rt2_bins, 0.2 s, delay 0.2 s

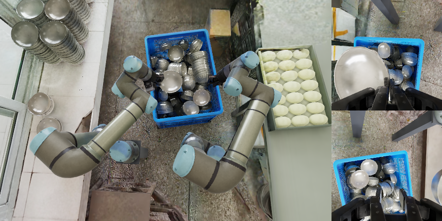R 400 -230 317, 0 34 -94, 0 94 34, 36. L 405 73 286, 8 -33 -94, -24 91 -34, 4. Camera -6 -14 1343, 23 3 -97, 5 -100 -2

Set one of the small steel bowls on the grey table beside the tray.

0 128 128 128 128 128 128 151 127 94 127 128 128 115 254
